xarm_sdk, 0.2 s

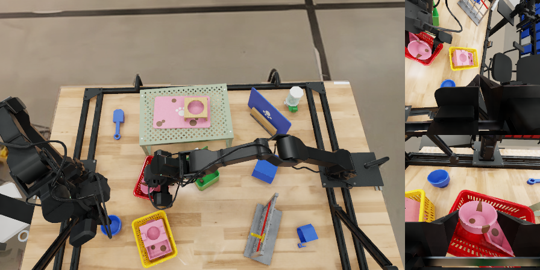R -38 192 66, -3 71 -71, 100 4 0, 68. L -189 267 247, -33 -50 -80, -86 -20 47, 0. Camera -308 7 1020, 43 0 -90, -2 -100 -2
right.set_servo_cartesian([-38.3, 191.7, 65.6, -179.8, -44.9, 92.2])
right.set_gripper_position(720)
left.set_servo_cartesian([-188.9, 267.1, 247.0, 149.4, -21.2, -64.9])
left.set_gripper_position(0)

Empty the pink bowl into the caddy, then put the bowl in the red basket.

right.set_servo_cartesian([-38.7, 192.2, 61.3, -179.7, -45.0, 92.3])
right.set_gripper_position(285)
left.set_servo_cartesian([-189.1, 267.3, 246.9, 149.4, -21.1, -64.8])
